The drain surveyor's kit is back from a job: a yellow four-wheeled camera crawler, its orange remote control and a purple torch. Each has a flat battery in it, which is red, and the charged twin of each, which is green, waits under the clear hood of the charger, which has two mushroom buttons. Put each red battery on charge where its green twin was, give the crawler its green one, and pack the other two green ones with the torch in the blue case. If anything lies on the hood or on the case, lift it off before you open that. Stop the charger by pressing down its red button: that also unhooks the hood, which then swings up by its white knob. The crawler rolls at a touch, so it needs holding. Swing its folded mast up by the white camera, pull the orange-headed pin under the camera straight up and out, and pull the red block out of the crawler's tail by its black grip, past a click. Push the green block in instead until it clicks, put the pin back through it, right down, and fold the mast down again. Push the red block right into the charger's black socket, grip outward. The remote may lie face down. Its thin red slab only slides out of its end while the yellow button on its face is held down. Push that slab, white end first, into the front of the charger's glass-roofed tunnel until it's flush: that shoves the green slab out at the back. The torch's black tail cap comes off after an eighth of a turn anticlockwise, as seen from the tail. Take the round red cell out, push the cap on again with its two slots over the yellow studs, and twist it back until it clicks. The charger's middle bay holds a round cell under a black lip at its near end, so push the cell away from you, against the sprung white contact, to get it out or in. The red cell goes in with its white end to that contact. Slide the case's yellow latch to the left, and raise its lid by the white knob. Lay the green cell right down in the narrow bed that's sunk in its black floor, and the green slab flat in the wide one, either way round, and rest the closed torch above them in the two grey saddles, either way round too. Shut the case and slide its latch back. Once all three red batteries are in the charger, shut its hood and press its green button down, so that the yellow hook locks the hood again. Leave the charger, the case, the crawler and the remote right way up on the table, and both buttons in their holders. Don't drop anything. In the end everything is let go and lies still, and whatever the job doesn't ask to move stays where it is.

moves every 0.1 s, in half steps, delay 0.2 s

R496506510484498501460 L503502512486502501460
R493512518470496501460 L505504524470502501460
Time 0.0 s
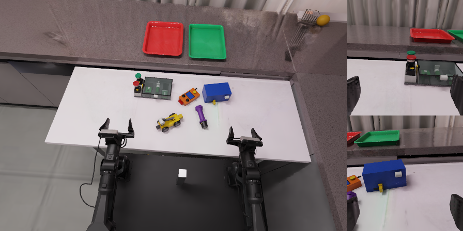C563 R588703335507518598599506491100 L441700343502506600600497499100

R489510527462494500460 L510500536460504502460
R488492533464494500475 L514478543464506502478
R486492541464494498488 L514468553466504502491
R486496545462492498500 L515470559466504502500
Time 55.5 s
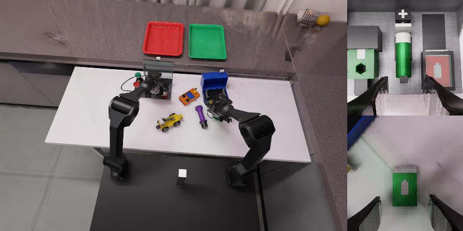C563 R573738373531591528569499427051 L480737408503590543600501491036

R507524516 L505514524506500498500
R505520514500502502500 L505508524508500498500
R503516512 L505504522508500500500
R503514512 L505504522508500500500
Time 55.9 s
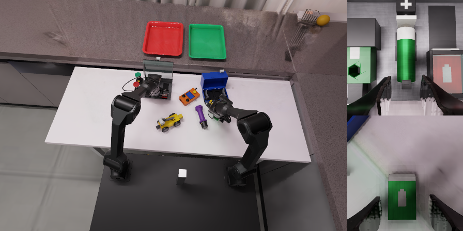C563 R575742374532591527568498427051 L480742409503591542600501491033

R501512516504500504500 L505504522506500498500
R501512518504500504500 L507504522506502498500
R499508514504500504500 L505500518506502498500
R498502510 L505494516506500498500
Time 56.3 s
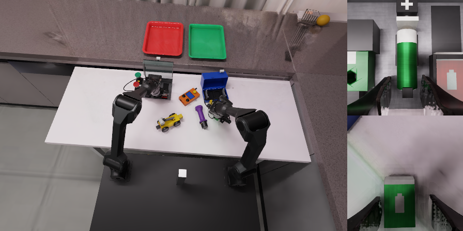C563 R576745375532591526568497427051 L480745411502591542600502491033

R496498508 L507490514506500498500
R496498508 L507488514506500498500
R496498506 L507490512506500498500
R496498506 L506490510506502498500
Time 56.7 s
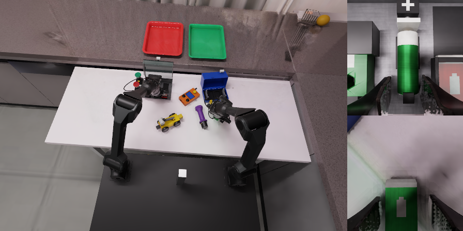C563 R577746375532591527568497427051 L480746412502591542600502491033

R498498506 L504492508
R498498506 L504494506
R498498504 L502494504
L500496502
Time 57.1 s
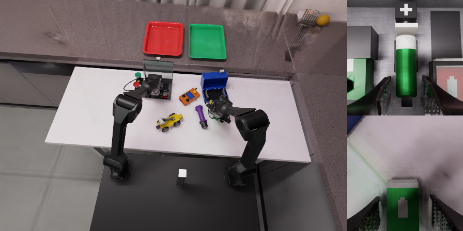C563 R577746376531591527568498427051 L480745412503590544600501491033

L500496502
hold
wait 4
R500500500500500500460 L500498500500498500467
R500500500500500500460 L500498500500498500467
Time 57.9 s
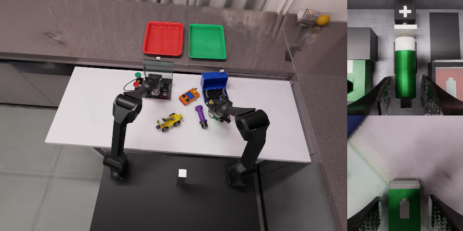C563 R576746376531591528568499427051 L480745413503590544600501491033

R500500500500500500463 L500498500500500500479
R500500500500500500467 L500498500500500500479
R500500500500500500467 L500498500500500500479
R500500500500500500467
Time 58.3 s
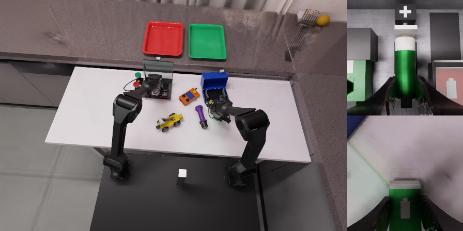C563 R576746376531591528568499427034 L480745413503590544600501491022

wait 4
R498470500 L500500506
R496440500 L501502514
R501426514502488500490 L501502512
R503424526502478500490 L500502510
R506446540504464500490 L500502506
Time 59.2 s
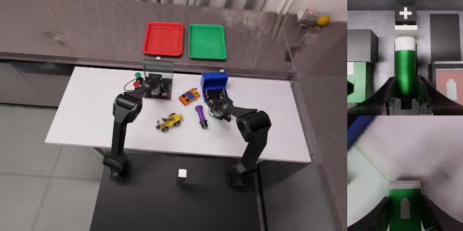C563 R576741377530591528569500427034 L480745413503590544600501491022

R506462550504458500490 L500504506
R503472556506452502490 L498494506
R495472564508450504490 L500482502
R491472568510448504490 L500468500
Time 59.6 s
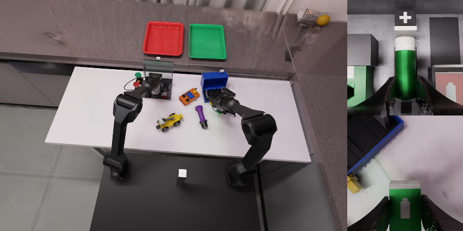C563 R577734382525591533580499440034 L480745414503590544600501491022

R491474572510450506490 L498454500
R490478577510450506490 L500438500
R490478583512450505490 L500428500
R490478589514450507490 L500446500
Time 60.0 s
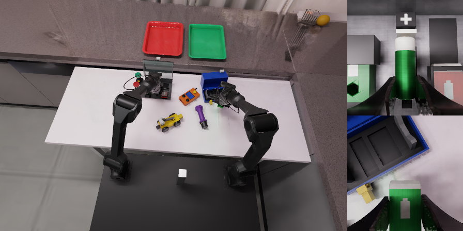C563 R578732392513592538593501464034 L480742414502590543600502491022

R490476595516450507490 L500468502
R490474593518454507490 L503480472
R492472586518458507490 L505482438
R493472570514468505490 L507484430498502500490
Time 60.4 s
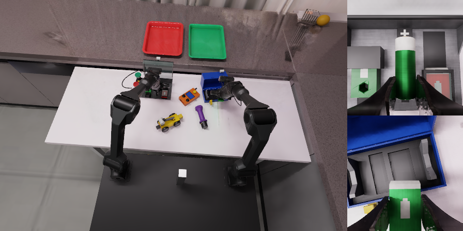C563 R578732403499592540600504492034 L480734414503589545600501491022

R492470548514482505490 L527488431
R491468530512494505490 L543494432
R491468520512500505490 L553498427498504500490
R493466520512502505490 L540502446
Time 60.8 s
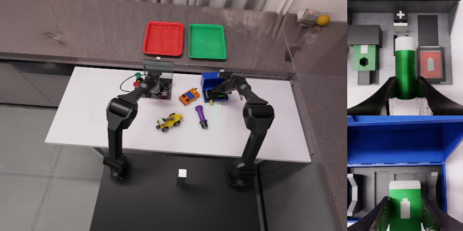C563 R578733411490591540599506510034 L482730405504590544600501491022

R493466520514504505490 L538504446
R493466520514504507490 L541506438
R495468518512504505490 L549506428496502502490
R497472516512502503490 L537508442
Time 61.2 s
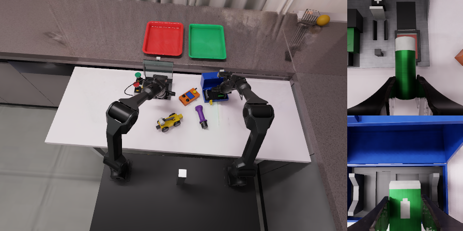C563 R577733411489591540599507510034 L490728396505589545599499489022

R501480512508502502490 L533510440496502504490
R500490508 L535510432494502506490
R500496502 L541510424494500506490
L527512441494500506490
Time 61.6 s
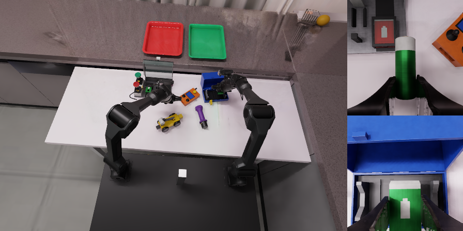C563 R577730413488589544599508510034 L498726389508589546599498487022

R500508502 L525512441496500508490
R500520500 L529512435496502508490
R500528500 L537510426496502510490
R500530496 L525512443496502510490
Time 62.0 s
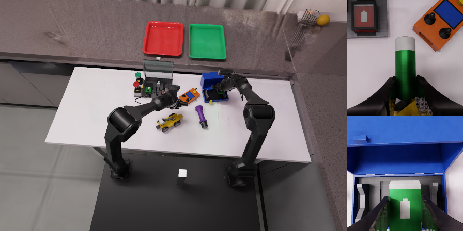C563 R577729414488588545599508509034 L505725380509589545599497487022

R500536492 L523516443496500510490
R502538492 L529518439496500510490
R502538492 L537518432496500510490
R502534492 L524516449498500510490
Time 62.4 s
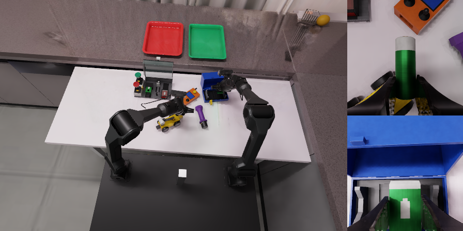C563 R577731415488587547599508509034 L514725369510589544599497485022

R500532492 L522534453498500510490
R500532494 L524550451499500512490
R500534492 L529562443499500512490
R500530492 L518554455499500512490
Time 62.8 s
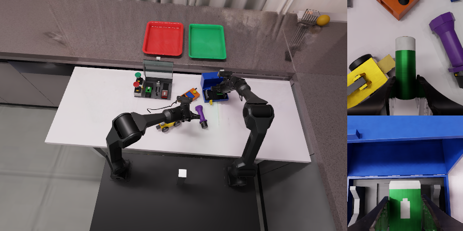C563 R577734415488587547599509509034 L521725361511589544599495484022

R500526492 L514560463499500512490
R500520492 L514564467500500510490
R500518492 L516568465500500510490
R500518490 L513560469500500510490
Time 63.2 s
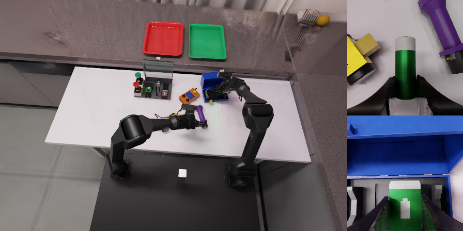C563 R577735415488587547599509509034 L527731353510590543599496484022

R500518490 L499556482501500512490
R500516492 L492552490503500512490
R500510496 L488548497502500510490
R500504498 L484544497503500512490
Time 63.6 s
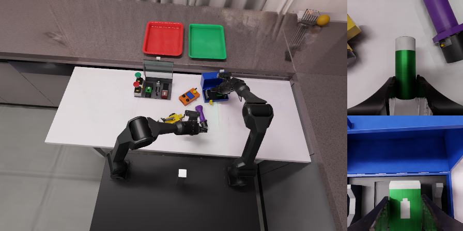C563 R577737414488588546599509509034 L531738349511590542599496484022

L480544495503500512490
L476538495501502514490
L476538495501502514490
L474540495501502514490
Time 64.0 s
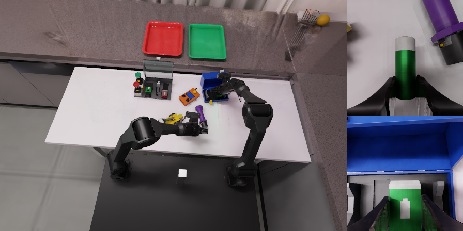C563 R577738414488588545599509509034 L532741349512589543599495485022

L474542495501500514490
L472540495501500514490
L472534495501500514490
L472528495503500516490
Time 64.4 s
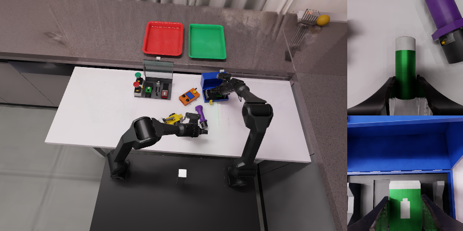C563 R577738414488588545599509509034 L533744349512589543599494484022

L472526497503500516490
L472524497501500514490
L476520497501500512490
L482512497500500510490
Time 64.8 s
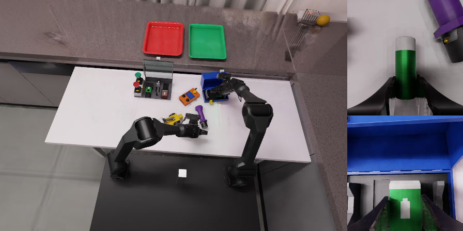C563 R577738414488588545599509509034 L532746349512589543598495483022

L488506499500498506490
L492502500
L496500500
hold
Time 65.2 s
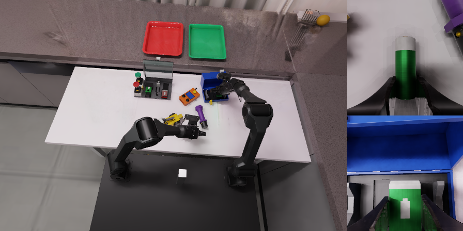C563 R577738414488588545599509509034 L530747349508590543599499483022

hold
hold
hold
R500512500 L500500500500500500519
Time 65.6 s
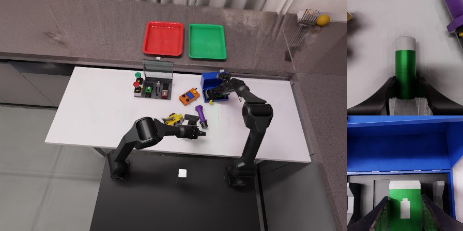C563 R577738414488588545599509509034 L530747349507590543599500484022

R500522502502500498490 L500500500500500500519
R500528504 L500500500500500500515
R500530504
R498524504 L500474494
R498520504 L497448486
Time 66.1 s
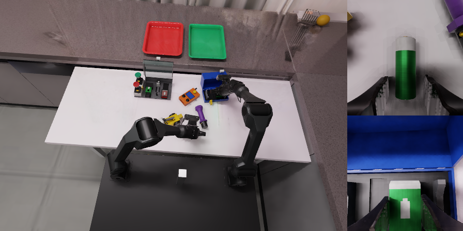C563 R577741413489588545599508509034 L530747349507590543599500484039

R498512504 L483430481496510502500
R498506504 L469424481492520502500
R498504502 L453434482488532505500
L439450485484538507500
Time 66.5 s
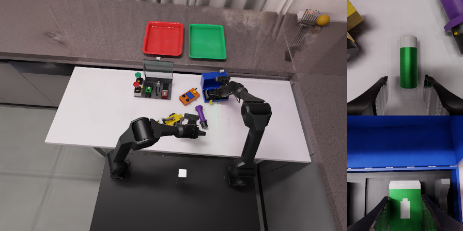C563 R577744414489588545599508509034 L528741347507590542598501481039

R502500500 L433458487484542505500
R504500498 L433460485486544503500
R508500496 L435460485490546496500
R510498496 L437460483492546492500
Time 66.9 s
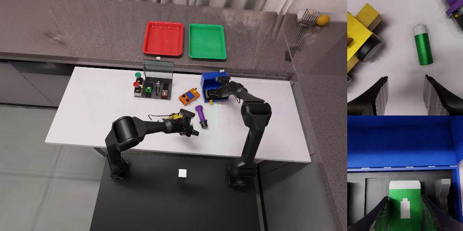C563 R577744413489588546599508510034 L518731344511594533592502462039

R510498496 L439460485497546486500
R508498496 L443458487501546482500
R504500498500500496490 L446458491507542478500
R502504498498500492490 L450460496513540473500
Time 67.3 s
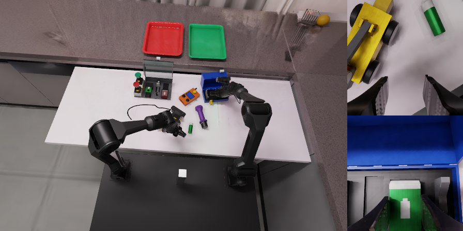C563 R577744413488588546599508510034 L506725342517595525582500442039

R500504498496500490490 L453476520517538475500
R500504500495500488490 L460490542519534479500
R500506500494500490490 L476498547517524483500
R498504498494498492490 L488506551515518485500
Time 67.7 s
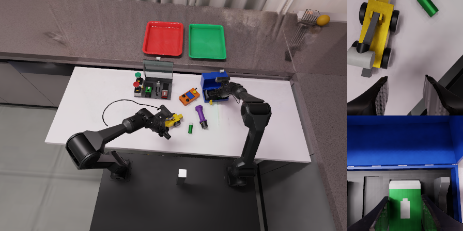C563 R577744413491588546599505509034 L492718340533592521563495422039

R498504498496498494490 L494510550513510487500
R498504498 L496512550512508489500
L498516546510504492500
L500518542506500492500
